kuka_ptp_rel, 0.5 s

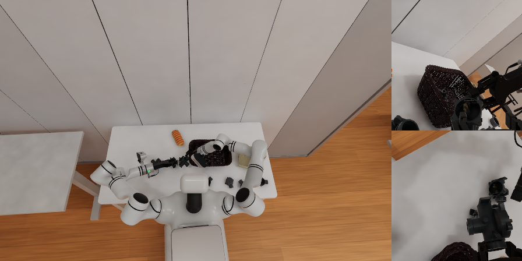R joints 65 80 -146 -84 91 42 -82, 372 9 168, 15 51 -85, 62 62 48, 36. L joints -50 -71 25 -71 118 70 -59, 335 109 194, 35 -90 -27, -54 -43 72, 62. Camera -190 -2 1444, 51 -3 -86, -5 -100 0

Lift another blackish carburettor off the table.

R: PTP_REL {A1 -7.85, A2 0.98, A3 7.27, A4 5.18, A5 11.66, A6 1.89, A7 -23.85}
R: GRIP(0.0)
L: PTP_REL {A1 6.46, A2 -7.03, A3 -1.96, A4 10.16, A5 -0.07, A6 6.99, A7 -0.70}
L: GRIP(62.0)
